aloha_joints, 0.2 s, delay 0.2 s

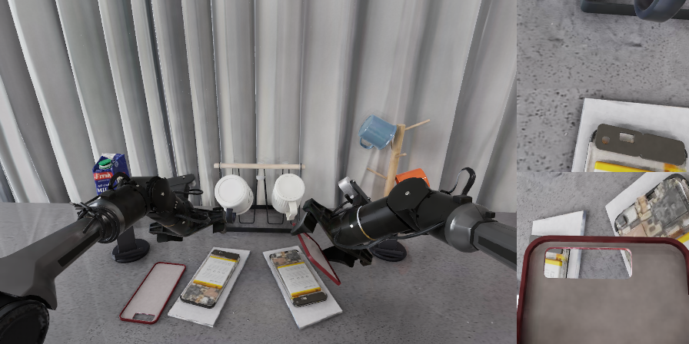R joints 10 112 -93 43 44 4, 492 -114 124, 51 56 -65, -9 -72 -69, 75. L joints -16 129 -120 -8 46 -11, 572 125 93, 61 -25 -75, -9 -96 25, 99. Camera 5 -8 476, 92 0 -39, 0 -100 0
[-0.283, 2.247, -2.088, -0.143, 0.801, -0.192, 0.99, 0.171, 1.959, -1.632, 0.754, 0.770, 0.078, 0.76]

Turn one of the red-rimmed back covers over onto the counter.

[-0.209, 2.053, -1.816, -0.444, 0.693, -0.254, 1.00, 0.221, 1.941, -1.587, 1.090, 0.791, 0.160, 0.70]
